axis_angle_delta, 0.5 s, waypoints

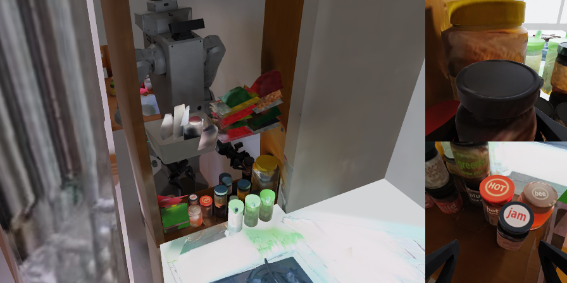R 419 -153 134, 78 30 -55, 35 -94 -1, 82. L 439 196 132, 99 17 -3, 17 -99 0, 57. Camera 1735 -724 1374, -73 39 -56, 48 88 0

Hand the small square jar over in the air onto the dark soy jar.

right position: 0.7 -0.2 0.1; rotation: -0.84 -0.48 0.26 0.1; gripper: 7.0
left position: 0.0 0.0 -1.1; rotation: -0.12 0.95 -0.29 0.2; gripper: 7.6
